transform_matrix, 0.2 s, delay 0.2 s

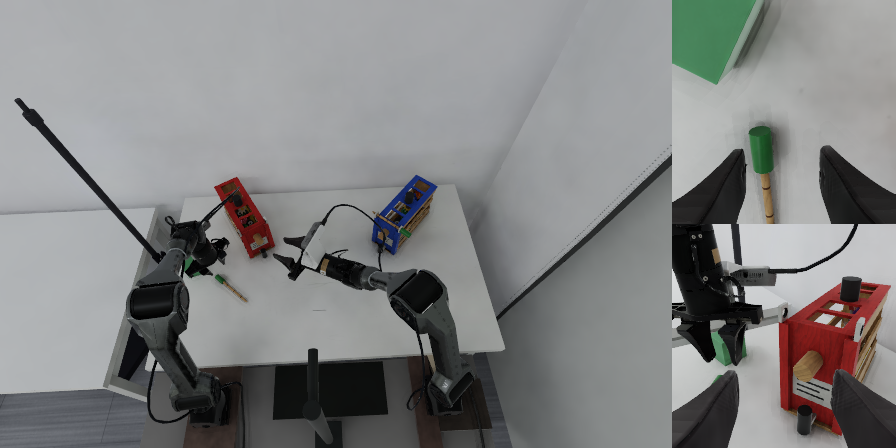R 358 108 164, 46 88 -11, 89 -46 -1, 50. L 366 328 64, 8 0 -100, 73 -68 6, 39. Camera -150 -37 1032, 56 -1 -83, -4 -100 -2
right matrix: 0.060 0.887 0.459 0.358 0.093 -0.463 0.882 0.108 0.994 -0.011 -0.110 0.164; gripper: 0.050
left matrix: 0.680 0.729 0.079 0.366 0.731 -0.682 -0.004 0.328 0.051 0.061 -0.997 0.064; gripper: 0.039

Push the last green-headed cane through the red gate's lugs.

right matrix: 0.020 0.899 0.438 0.413 0.022 -0.438 0.899 0.169 1.000 -0.008 -0.028 0.141
left matrix: 0.652 0.758 -0.010 0.357 0.758 -0.652 -0.011 0.333 -0.015 0.000 -1.000 0.068; gripper: 0.040
